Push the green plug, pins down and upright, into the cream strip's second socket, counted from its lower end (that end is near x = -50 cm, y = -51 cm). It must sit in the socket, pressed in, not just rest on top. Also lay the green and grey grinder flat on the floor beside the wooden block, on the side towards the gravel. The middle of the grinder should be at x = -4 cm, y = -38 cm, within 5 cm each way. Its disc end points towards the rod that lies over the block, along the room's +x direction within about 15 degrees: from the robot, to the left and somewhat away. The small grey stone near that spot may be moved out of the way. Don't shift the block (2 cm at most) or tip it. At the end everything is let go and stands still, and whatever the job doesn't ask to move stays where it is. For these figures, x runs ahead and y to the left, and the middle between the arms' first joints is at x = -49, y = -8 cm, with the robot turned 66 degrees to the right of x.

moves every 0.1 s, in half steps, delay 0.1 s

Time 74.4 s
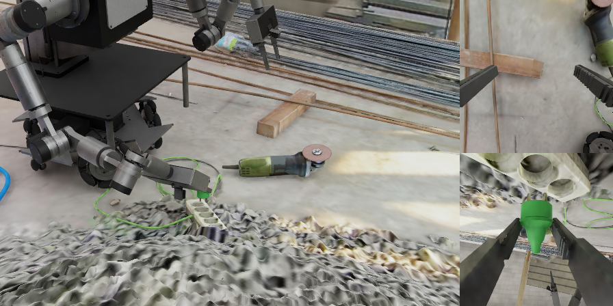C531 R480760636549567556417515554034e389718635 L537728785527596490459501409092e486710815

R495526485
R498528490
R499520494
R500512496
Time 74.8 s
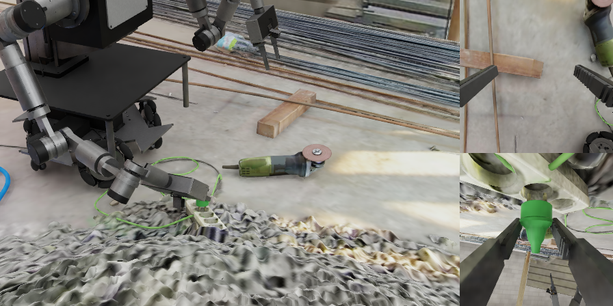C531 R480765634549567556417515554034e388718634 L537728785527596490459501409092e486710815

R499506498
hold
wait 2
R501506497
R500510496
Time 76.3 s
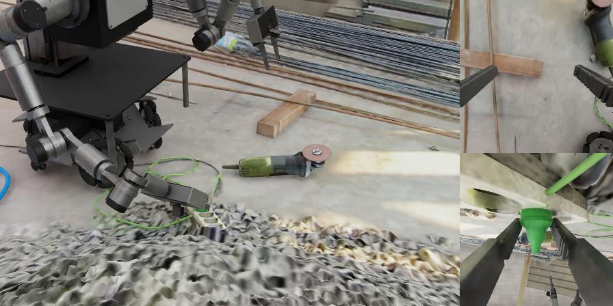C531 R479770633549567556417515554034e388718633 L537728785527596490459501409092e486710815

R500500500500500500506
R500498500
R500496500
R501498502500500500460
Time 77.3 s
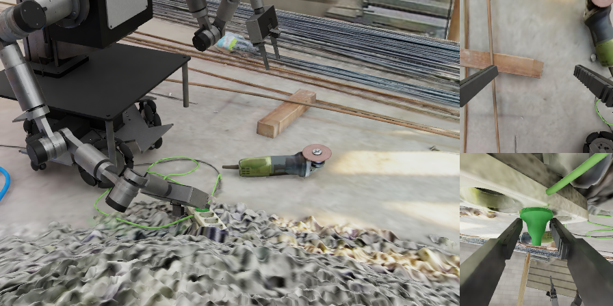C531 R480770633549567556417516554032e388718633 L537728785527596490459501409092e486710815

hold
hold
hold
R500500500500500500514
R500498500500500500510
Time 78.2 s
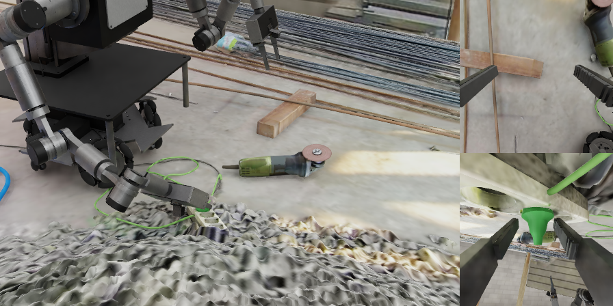C531 R480767632550567555418516554051e388718633 L537728785527596490459501409092e486710815

R493426508500500500508
R486406504
R488426503
R493452503
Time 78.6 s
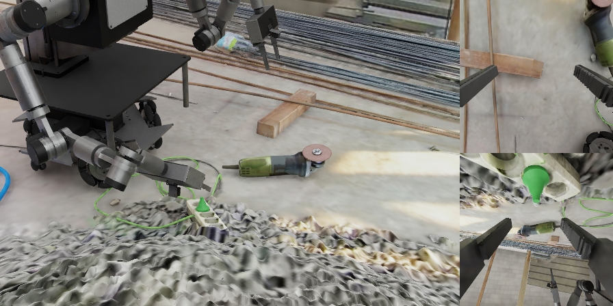C531 R477752634549567556417515554059e388718634 L537728785527596490459501409092e486710815

R496474502
R498494501
hold
hold
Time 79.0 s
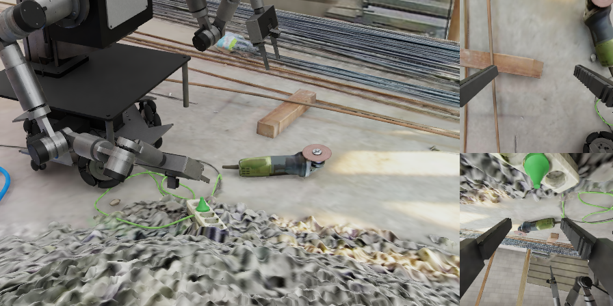C531 R477749634549567555417515554059e389717633 L537728785527596490459501409092e486710815

L502502495e502500499
L508504479498502501500e505496496
L515510460497502503500e512492492
L521516440494502505500e517488488
L523520424493504508500e521486484
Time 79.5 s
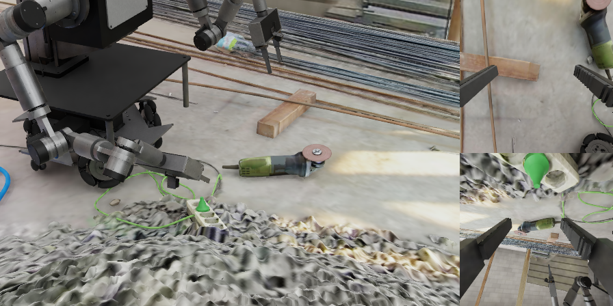C531 R477749634549567556417515554059e389717633 L540730777524596487458498409092e489709813

L524524412493502510500e527482481
L522530402492500510500e528478479
L517536398490500511500e528476479
L513542398491496513500e529474478
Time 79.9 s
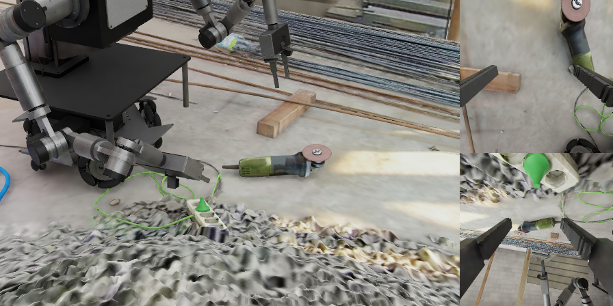C531 R477749634549567556417515554059e389717633 L544737756516597481458489410092e494704809

L508544402494492516500e532470474
L506546407494490516500e531468473
L506548416494488516500e529468476
L507548429494484516500e528468479
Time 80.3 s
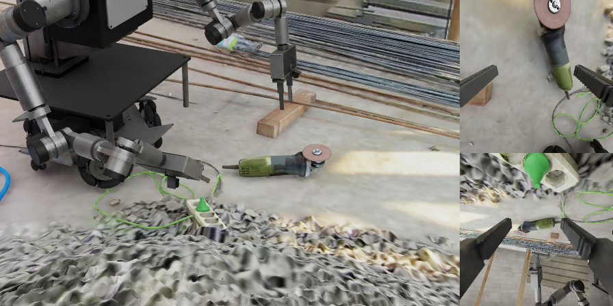C531 R477749634549567556417515554059e389717633 L546748736506597477468480407092e500698804

L508546441495480513500e526468480
L512544453497480512500e522468481
L517540464499478512500e521468479
L519534474498478510500e517472484
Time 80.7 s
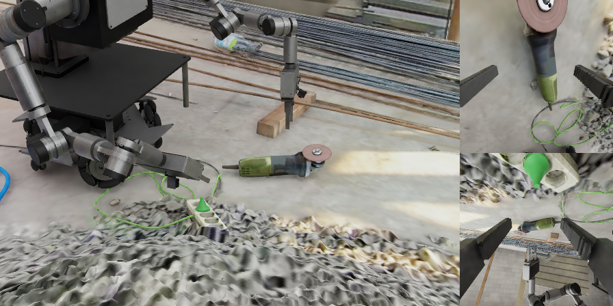C531 R477749634549567556417515554059e389717633 L548759726500597475486476404092e505691800

L518528481498480505500e514478487
L517522490500482504500e511482491
L515516493499488503500e509484491
L509508496498494501500e505492498
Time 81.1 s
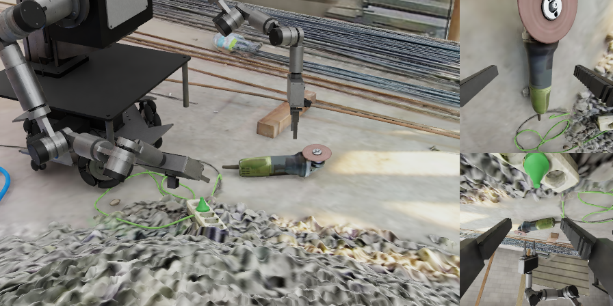C531 R477749634549567556417515554059e389717633 L552764723500597474499474403092e508687797

L503504501e501496497
hold
hold
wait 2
L494520492498498501488
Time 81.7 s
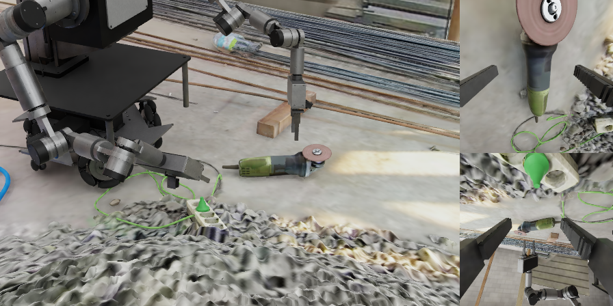C531 R477749634549567556417515554059e389717633 L552764722500597474500474403092e507687797

L486542484494498501488
L474572477491498500494
L467596471491498500500
L472588471
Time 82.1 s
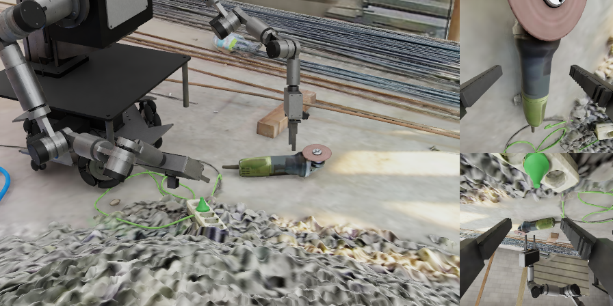C531 R477749634549567556417515554059e389717633 L548779718500595468502468405082e504691794

L480572474
L488552479
L494534483
L500516491500500500460
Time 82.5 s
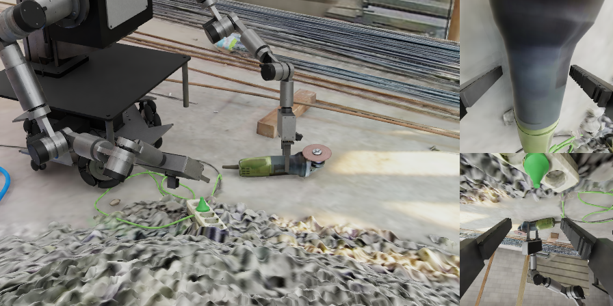C531 R477749634549567556417515554059e389717633 L545792714500595468502468405081e500692788

L500502496498500501460
L501500497498500501460
L500502500500500500460
L499500498499500498460
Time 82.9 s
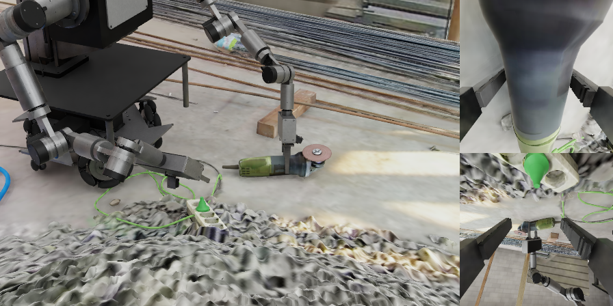C531 R477749634549567556417515554059e389717633 L545792714500595468502468405063e500690785

L501500497500500500460
L502500499
L501498497e500504504
hold
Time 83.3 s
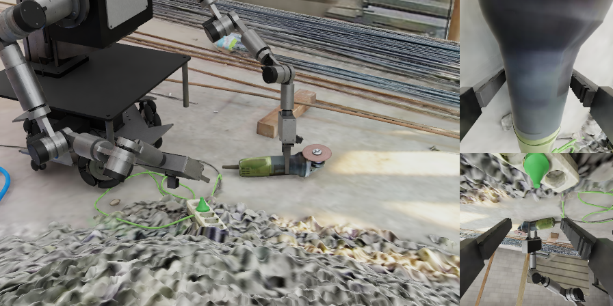C531 R477749634549567556417515554059e389717633 L545792714500595468502468405063e500690785

hold
hold
L504480498
L505460498
L504444505500498500490
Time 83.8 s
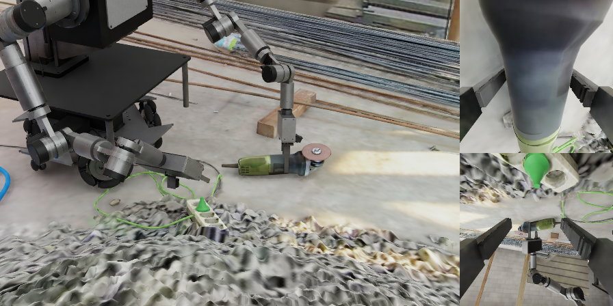C531 R477749634549567556417515554059e389717633 L545789715499595469502469405063e500692789

L510430502
L506454541499482498490
L503480580499466498490
L497500605499460498490
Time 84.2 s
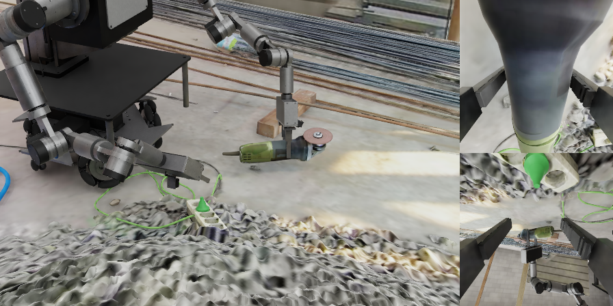C531 R477749634549567556417515554059e389717633 L545779722504595468516468407063e499698802

L494506613499458498490
L495504610498458501490
L496504612498458501490
L498512606499458498490
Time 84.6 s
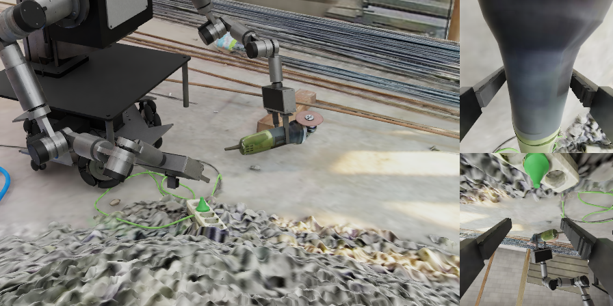C531 R477749634549567556417515554059e389717633 L544779747515594471545467417063e491707823

L496522598499462498490
L496538554500480500490
L500550515
L502534499
